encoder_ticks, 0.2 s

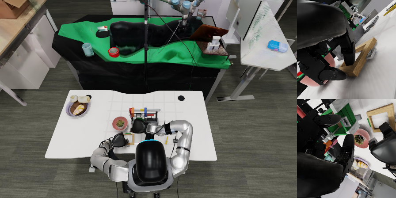R joints -88 -38 103 -17 -16 21 -7, 275 51 171, 29 -1 -96, 8 100 2, 31, tips -9 67 128, 0 108 126, -44 50 62. L joints -34 49 -84 40 68 0 67, 278 179 13, 50 -1 -87, 2 100 -1, 14, tips -14 -77 124, -12 -100 123, -52 -47 58. Camera -146 11 1138, 57 -3 -82, -7 -100 -1
1045,1618,3218,1854,1866,2288,1970,31,-9,67,128,0,108,126,-44,50,62,1663,2607,1095,2499,2826,2043,2807,14,-14,-77,124,-12,-100,123,-52,-47,58

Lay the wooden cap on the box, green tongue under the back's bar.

1045,1618,3218,1854,1866,2288,1970,39,-9,68,128,0,108,126,-44,50,62,1653,2693,1103,2371,2818,2044,2757,0,-14,-77,124,-12,-100,123,-52,-47,58
